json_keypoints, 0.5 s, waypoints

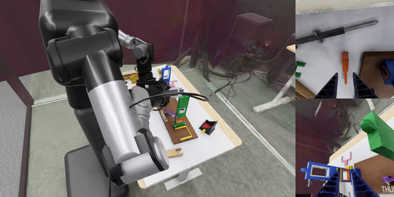R 324 -80 232, 84 38 -39, -7 -64 -77, 21. L 275 105 48, -3 -34 -94, 100 -9 0, 27. Camera -19 -605 821, 26 64 -72, 92 -38 0
{"right": {"points": [223.2, -125.8, 279.0, 325.0, -66.8, 247.6, 322.2, -93.0, 216.2]}, "left": {"points": [278.9, 145.6, 160.3, 298.8, 102.6, 47.6, 252.1, 106.8, 47.5]}}

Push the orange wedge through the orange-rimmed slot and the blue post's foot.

{"right": {"points": [223.1, -125.7, 278.9, 324.9, -66.9, 247.4, 322.1, -92.8, 216.3]}, "left": {"points": [277.4, 131.2, 128.2, 296.8, 88.6, 15.3, 250.3, 92.7, 15.4]}}
